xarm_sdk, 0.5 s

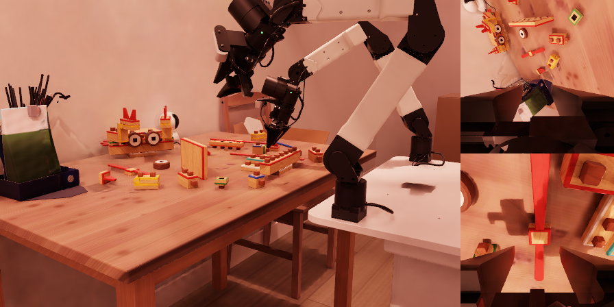R 425 -122 59, 33 7 -94, -23 97 -1, 54. L 310 317 270, 75 -11 -65, -55 44 -71, 41. Camera -296 1139 334, 56 -80 -21, -82 -58 0
right.set_servo_cartesian([424.7, -121.9, 58.7, -179.6, 19.7, -166.5])
right.set_gripper_position(525)
left.set_servo_cartesian([310.4, 317.1, 270.0, -132.4, 15.8, -112.4])
left.set_gripper_position(396)

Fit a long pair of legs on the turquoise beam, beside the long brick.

right.set_servo_cartesian([435.5, -119.4, 32.3, -179.5, 19.6, -166.4])
right.set_gripper_position(513)
left.set_servo_cartesian([310.8, 317.4, 270.8, -132.3, 15.9, -112.5])
left.set_gripper_position(388)
